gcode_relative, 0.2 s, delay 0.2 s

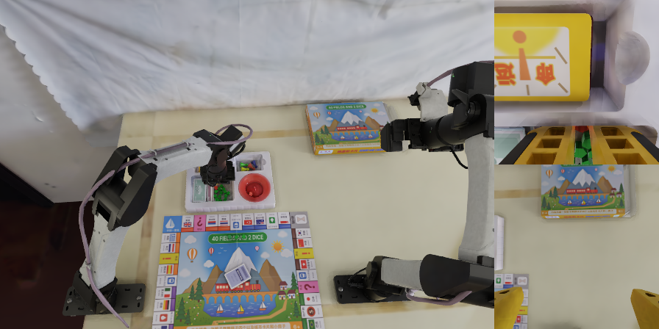R 268 -395 320, 47 0 -88, 0 -100 -1, 94. L 342 58 17, 15 0 -99, 3 -100 0, 10. Camera -116 -10 874, 51 -2 -86, -4 -100 0

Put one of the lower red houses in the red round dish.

T2 G91 G1 X1.8 Y-2.1 Z13.0 A-1.4 B-1.2 C0.0 S5.4
